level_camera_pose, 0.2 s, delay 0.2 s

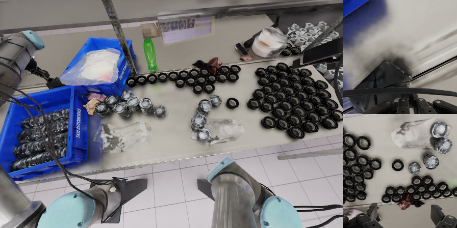R 364 231 250, -2 88 48, -100 -2 1, 87. L -815 608 546, 0 100 0, -96 0 29, 9. Camera 651, -1 90 43, 100 1 0
R591558312498588548400498501087 L296652387500600500404500529009

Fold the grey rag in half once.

L296652386500600500404500529000
